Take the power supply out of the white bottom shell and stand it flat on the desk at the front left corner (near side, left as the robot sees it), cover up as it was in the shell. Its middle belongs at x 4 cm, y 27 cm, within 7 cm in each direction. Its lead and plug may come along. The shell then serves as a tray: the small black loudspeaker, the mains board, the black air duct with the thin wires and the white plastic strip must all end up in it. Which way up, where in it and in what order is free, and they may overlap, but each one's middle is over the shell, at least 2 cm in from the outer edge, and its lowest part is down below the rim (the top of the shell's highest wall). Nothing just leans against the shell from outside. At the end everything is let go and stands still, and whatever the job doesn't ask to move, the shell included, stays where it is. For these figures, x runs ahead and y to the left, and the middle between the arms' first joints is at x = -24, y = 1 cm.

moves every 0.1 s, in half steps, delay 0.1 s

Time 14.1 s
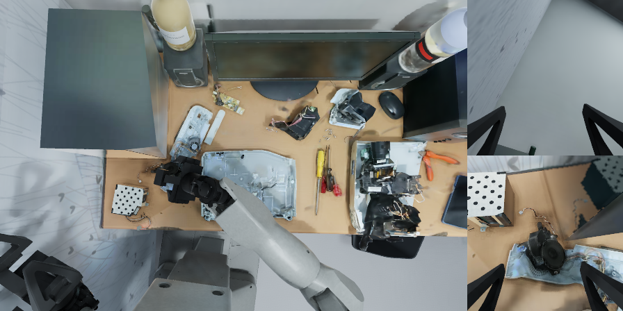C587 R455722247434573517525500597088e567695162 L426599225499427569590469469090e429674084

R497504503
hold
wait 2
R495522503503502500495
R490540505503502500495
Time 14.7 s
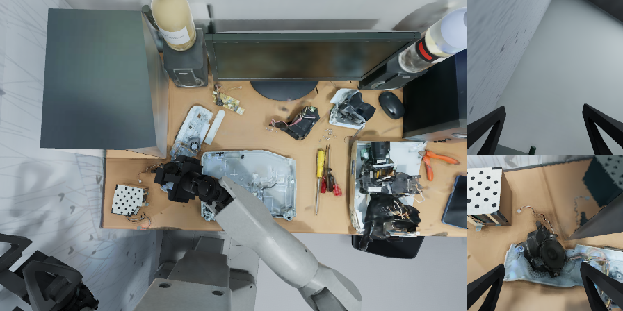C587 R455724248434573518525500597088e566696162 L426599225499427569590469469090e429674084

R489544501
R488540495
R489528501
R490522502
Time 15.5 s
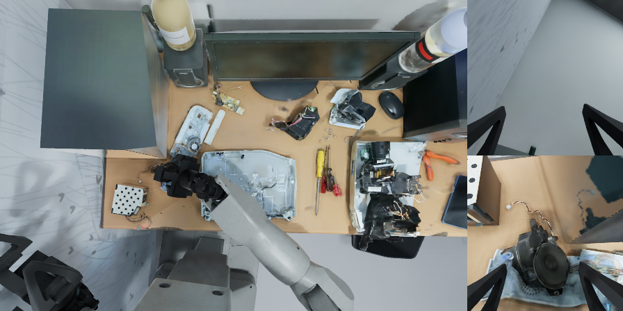C587 R452734250434573519526498597084e562698161 L426599225499427569590469469090e429674084

R491518495
R493512496
R497506497
R498502496
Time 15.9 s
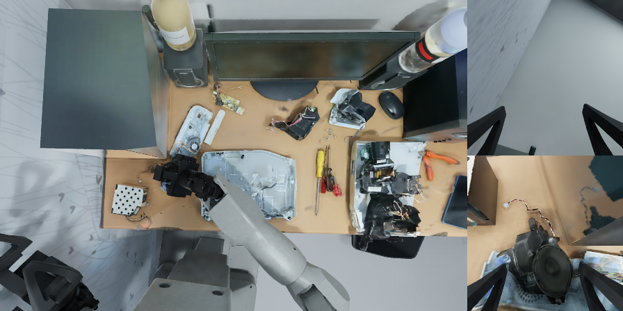C587 R451736250434573519526499597084e559699160 L426599225499427569590469469090e429674084

hold
hold
hold
hold
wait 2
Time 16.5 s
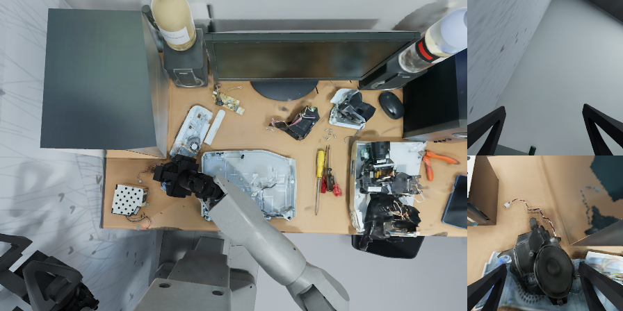C587 R451736249434573519526499597084e559699159 L426599225499427569590469469090e429674084

hold
R500500500500502500460
R500500500500502500460
R500502500500500500460
R500500500500500500460
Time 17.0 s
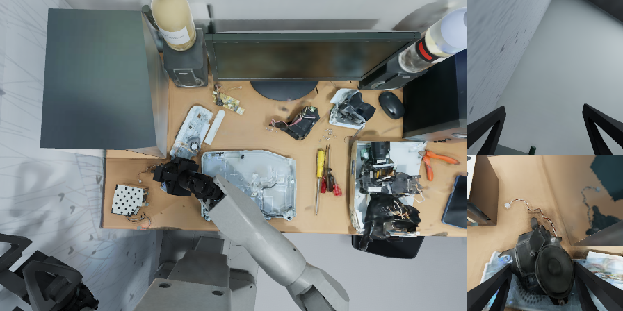C587 R451736249434573519526499597071e559699159 L426599225499427569590469469090e429674084

R500498503500502500460
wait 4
R501476496500498500490
R501452490
R510424479502482501490
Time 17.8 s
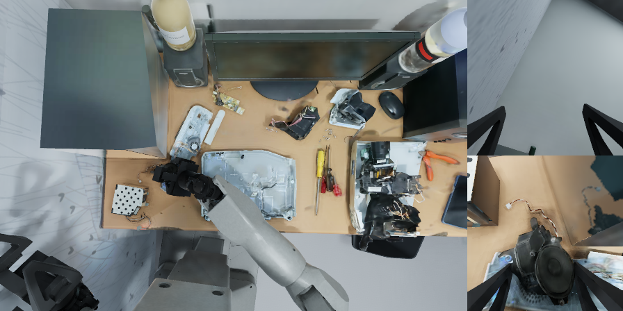C587 R450735248434573518526499596071e560698160 L426599225499427569590469469090e429674084

R522408474502468501490
R572430477504462498490
R609452479507460498490
R633488463503456497490
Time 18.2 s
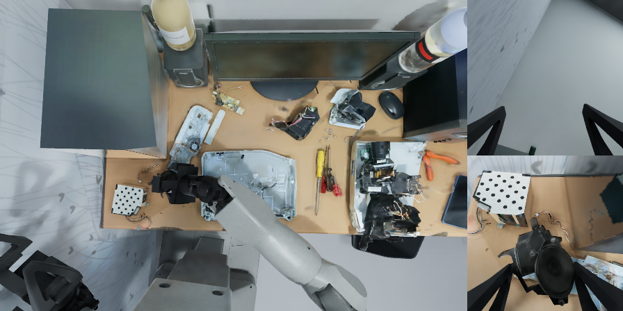C587 R455719242430572505505498600071e571692165 L426599225499427569590469469090e429674084

R644508457500454494490
R641512460500454497490
R635510464500458497490
R618518474501464496490
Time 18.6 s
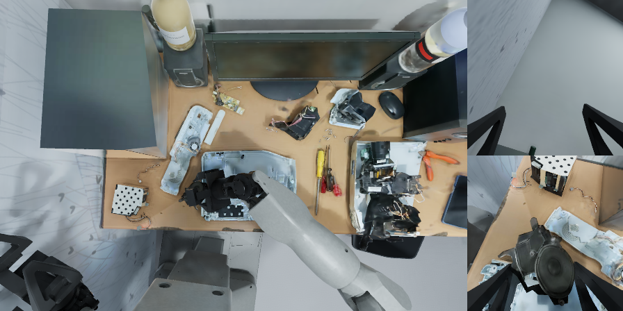C587 R479720233433572483474499597071e590681166 L426599225499427569590469469090e429674084

R599524476501470498490e545466483
R571538481500474500490e522484487
R552550481498476499490
R526552485498484499490
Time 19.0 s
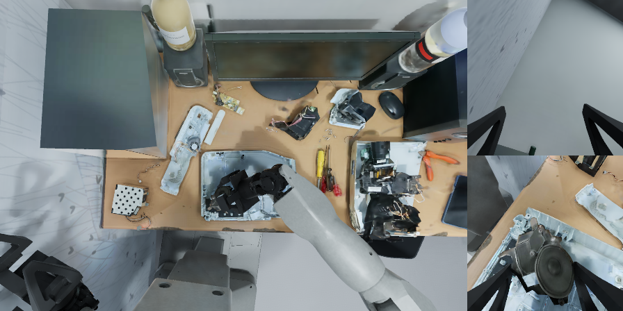C587 R496725229438573470454498589070e599674164 L426599225499427569590469469090e429674084

R511546496500492500490
R503532503
R497524500
R498512499
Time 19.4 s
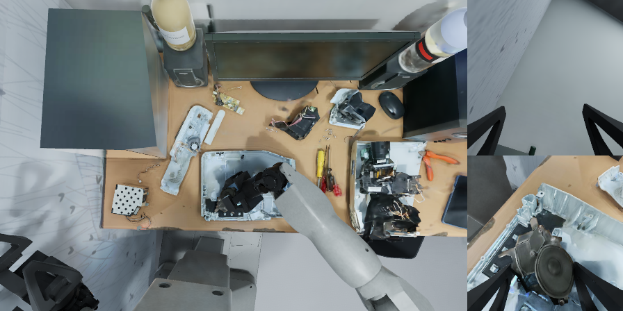C587 R499734228440573466449499586070e598675163 L426599225499427569590469469090e429674084

R498506499
hold
hold
R498500499500498500514
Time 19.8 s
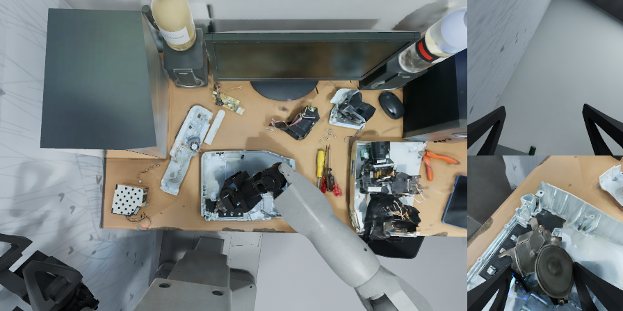C587 R499734228440573466449498586070e598676164 L426599225499427569590469469090e429674084

R498500499500498500510
R500500500500500500509
hold
hold
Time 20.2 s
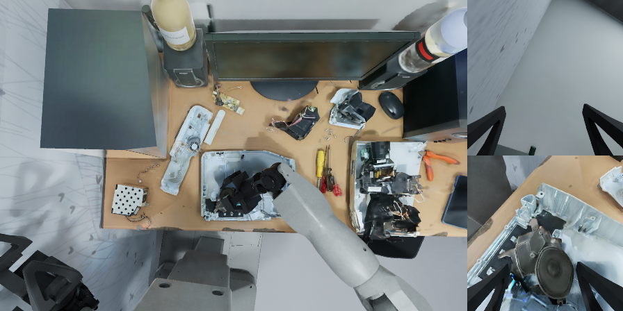C587 R498735228440573466449498586078e598676164 L426599225499427569590469469090e429674084

hold
R510476506
R518454510
R543440533508496491500
R560438556515492482500
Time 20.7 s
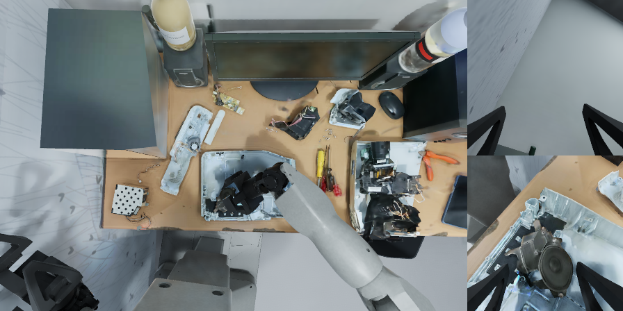C587 R501730229441573465448499585078e599674165 L426599225499427569590469469090e429674084

R579448583521490476500
R591456600525488474500
R597462605526486472500
R600464605525488471500
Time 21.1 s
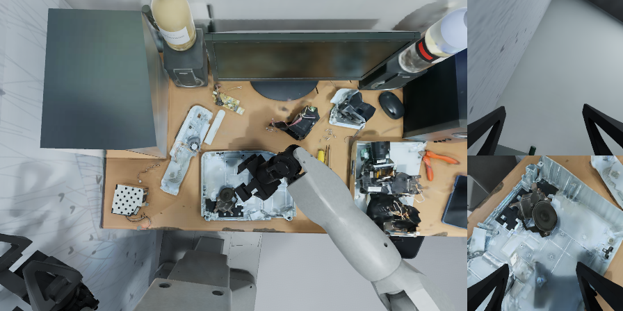C587 R515721243457586472441496580078e603667172 L426599225499427569590469469090e429674084

R598464604525488471500
R595464601523486472500e520446551
R592464599523486472500e518444550
R601462606525486471500e517444548
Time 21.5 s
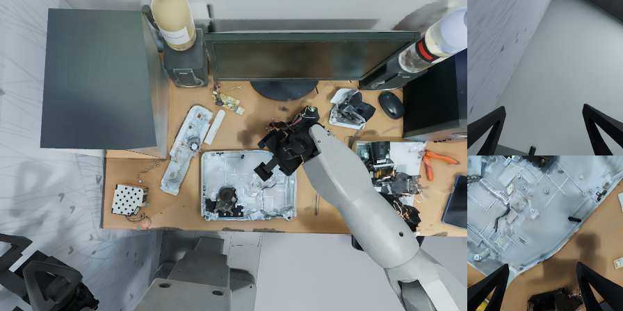C587 R533716262476596483432496573078e606659181 L426599225499427569590469469090e429674084

R598456607526490472500
R586460593522492477500
R570484572517490480500
R558504559514490483500
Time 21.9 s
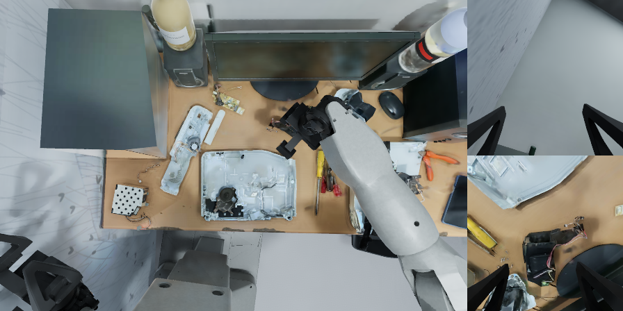C587 R551708281495600498426498567078e608651189 L426599225499427569590469469090e429674084

R537528539510494488500e500488516
R518542523506496492500e498494512
R509538511
R505526510
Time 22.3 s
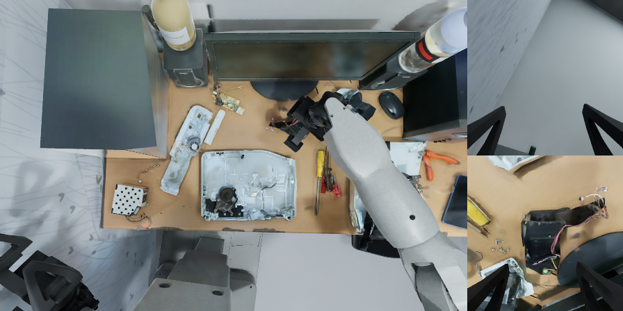C587 R558715288503600504423500564078e608650191 L426599225499427569590469469090e429674084

R499518502
R496510499
R497504497
hold
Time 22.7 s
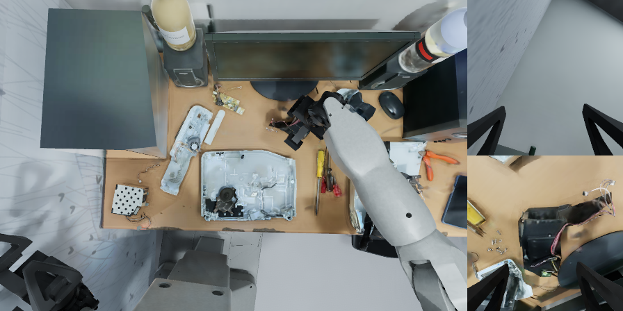C587 R558717289503600504423500564078e607651191 L426599225499427569590469469090e429674084

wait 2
R503518500500504500508
R507536498500510500508
R507552495500510500505
R502552494500508500500
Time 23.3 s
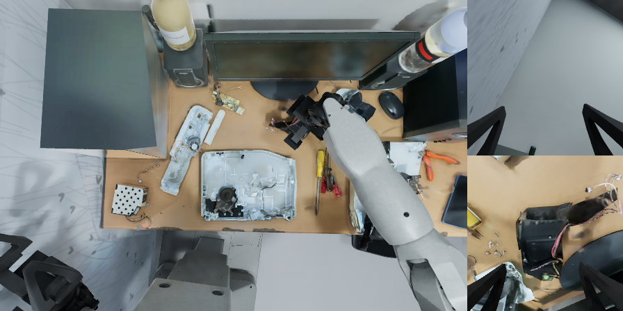C587 R559721289503600505425499566085e606652191 L426599225499427569590469469090e429674084

R498544496
R497528500499504502500
R499520502
R500518503
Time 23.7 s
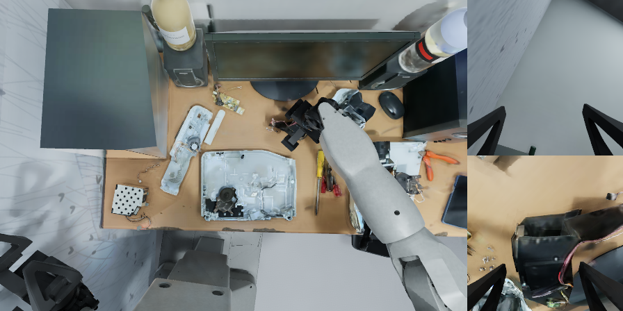C587 R559729288503600504427499569085e605655190 L426599225499427569590469469090e429674084

R500516500
R500518500
R498518499
R500518500
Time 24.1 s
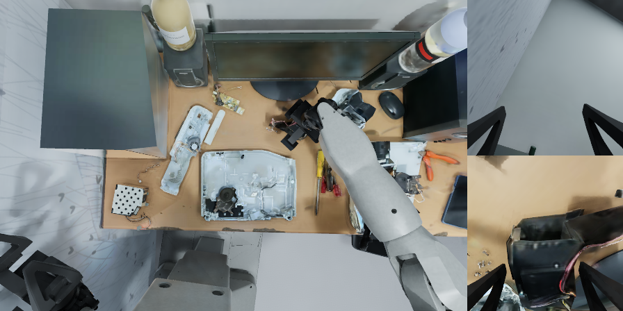C587 R560732289503600504428499569085e604656190 L426599225499427569590469469090e429674084

R500516500
R500510500
hold
hold
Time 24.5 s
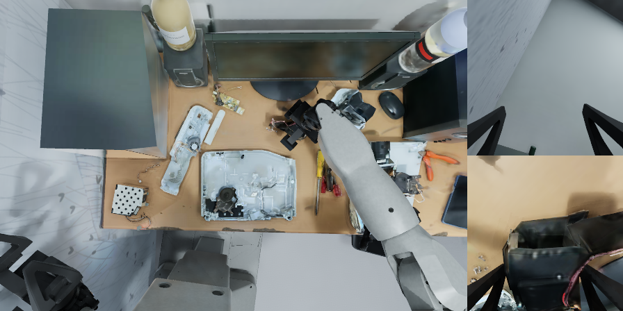C587 R560734289503600504428499570085e603656191 L426599225499427569590469469090e429674084

hold
hold
R500500500500500500460
R500498500500500500460
R500500500500500500460
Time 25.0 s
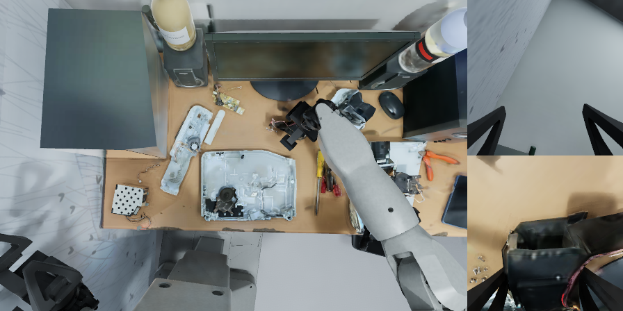C587 R560734289503600504428499569070e603657191 L426599225499427569590469469090e429674084

R500500500500500500460
R500500500500500500460
R500500500500500500460
hold
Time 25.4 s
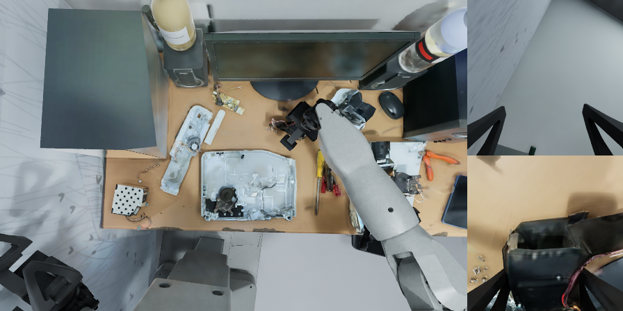C587 R560734289503600504428499569068e603656190 L426599225499427569590469469090e429674084

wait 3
R499478492
R500454484
R502426476500494500490
R508408475501492498490
R496408455501490498490
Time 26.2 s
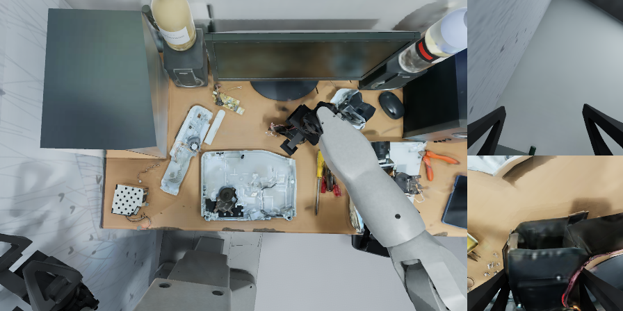C587 R558727284503600503426500567068e607654188 L426599225499427569590469469090e429674084

R480418431503488500490
R459454406502486501490
R453486392498486499490
R446506387497488497490
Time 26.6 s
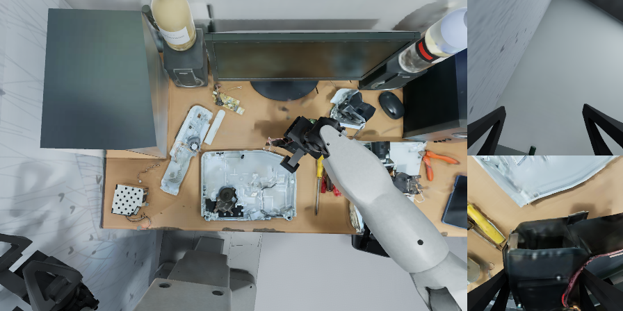C587 R553712271502600506420498560068e614648181 L426599225499427569590469469090e429674084

R442508389498488499490
R441504393500486500490
R446504394500486500490
R450508401500488500490
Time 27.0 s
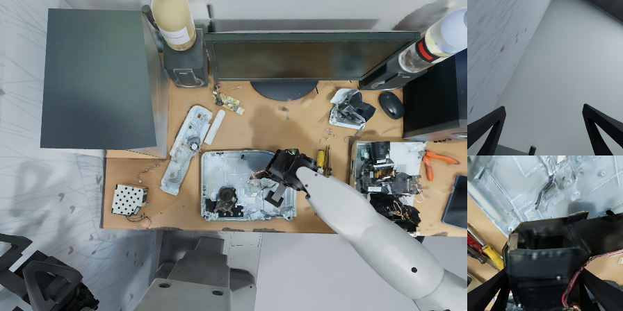C587 R540714250502600505415499553068e617648173 L426599225499427569590469469090e429674084

R451512406499490502490
R459526421497490500490
R466538435500490500490
R478550461500492500490
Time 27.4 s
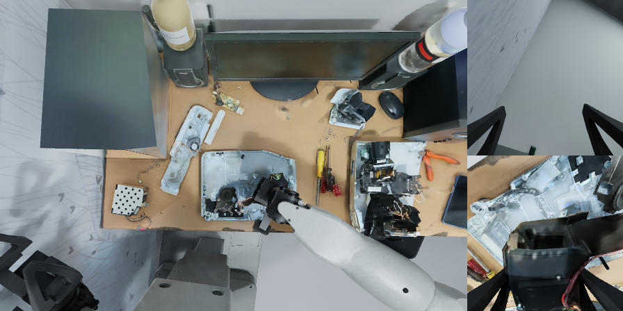C587 R531717233502600505411499545068e617650168 L426599225499427569590469469090e429674084

R488558477499494502490
R494552492
R500544500
R499532502
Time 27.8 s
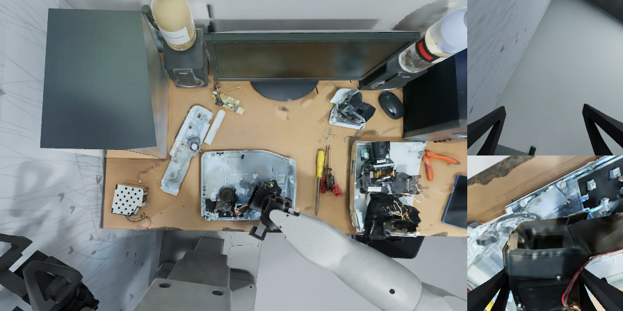C587 R529728229501600505410499543068e616653166 L426599225499427569590469469090e429674084

R497526500
R498514499
R500506497
hold
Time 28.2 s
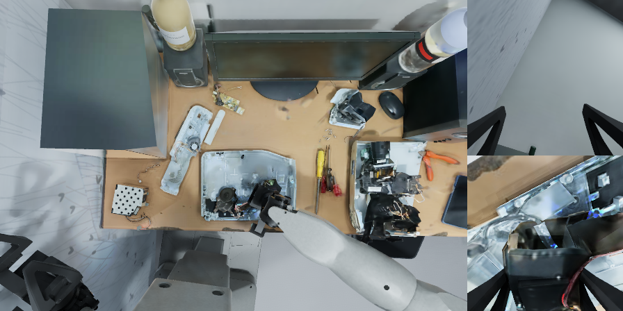C587 R530732229502600505410499543068e615655166 L426599225499427569590469469090e429674084

hold
hold
R500498500500498500514
R498500499500498500513
R500498500500500500512
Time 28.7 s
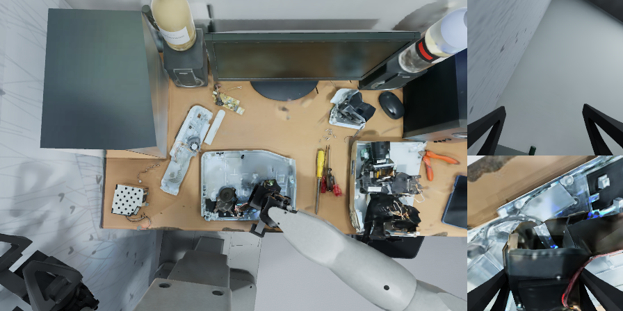C587 R530732229502600505409499542072e615655166 L426599225499427569590469469090e429674084

hold
hold
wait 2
R500476500
R498450499
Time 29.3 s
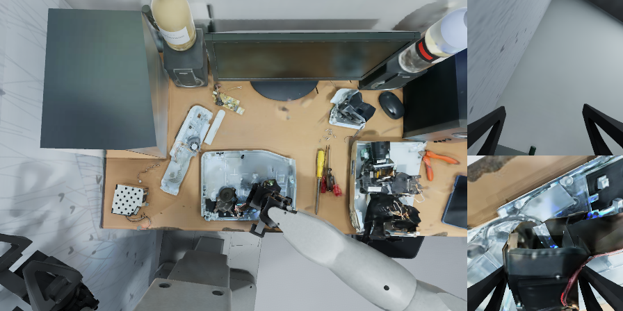C587 R529732229502600505409499542079e615654166 L426599225499427569590469469090e429674084

R491424516
R485412537499500502500
R460438576496500507500
R435468608495498512500
